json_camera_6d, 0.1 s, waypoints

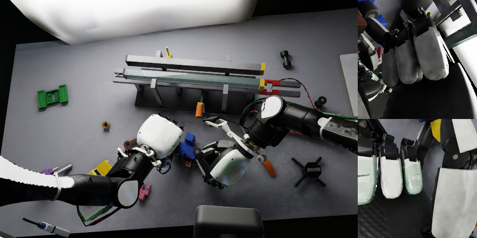R 71 102 830, -4 21 98, 43 -88 21, 13, tips 49 91 66, 50 54 71, 23 76 8, 36 74 -7, 49 74 -22. L -17 82 809, 58 37 73, 38 -91 16, 11, tips 27 -97 61, 26 -59 64, 13 -81 3, 28 -79 -10, 44 -78 -23. Camera 852, -11 -29 -95
{"right": {"position": [0.071, 0.102, 0.830], "rotation": [-0.901, -0.430, 0.054, 0.431, -0.877, 0.212], "gripper": 0.013, "thumb": [0.049, 0.091, 0.066], "index": [0.050, 0.054, 0.071], "middle": [0.023, 0.076, 0.008], "ring": [0.036, 0.074, -0.007], "little": [0.049, 0.074, -0.022]}, "left": {"position": [-0.017, 0.082, 0.809], "rotation": [-0.725, -0.185, 0.664, 0.378, -0.912, 0.159], "gripper": 0.011, "thumb": [0.027, -0.097, 0.061], "index": [0.026, -0.059, 0.064], "middle": [0.013, -0.081, 0.003], "ring": [0.028, -0.079, -0.010], "little": [0.044, -0.078, -0.023]}}

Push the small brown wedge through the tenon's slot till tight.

{"right": {"position": [0.060, 0.099, 0.831], "rotation": [-0.901, -0.431, 0.056, 0.433, -0.877, 0.210], "gripper": 0.000, "thumb": [0.049, 0.091, 0.066], "index": [0.050, 0.054, 0.071], "middle": [0.023, 0.076, 0.008], "ring": [0.036, 0.074, -0.007], "little": [0.049, 0.074, -0.022]}, "left": {"position": [-0.003, 0.089, 0.804], "rotation": [-0.710, -0.186, 0.679, 0.388, -0.908, 0.157], "gripper": 0.000, "thumb": [0.027, -0.097, 0.061], "index": [0.026, -0.059, 0.064], "middle": [0.013, -0.081, 0.003], "ring": [0.028, -0.079, -0.010], "little": [0.044, -0.078, -0.023]}}
